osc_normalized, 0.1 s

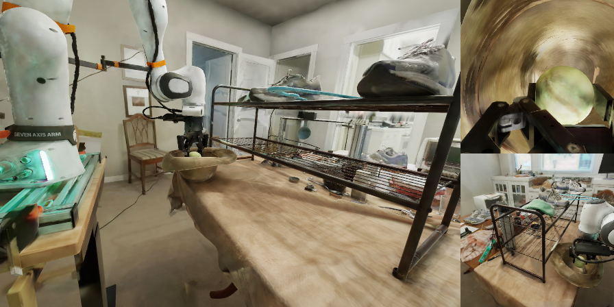R 422 55 88, 1 -1 -100, 93 36 1, 63. Camera 190 -673 275, 47 86 -21, 88 -47 5

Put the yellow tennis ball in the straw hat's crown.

[0.000, 0.001, -0.019, 0.000, 0.000, 0.000, 0.47]
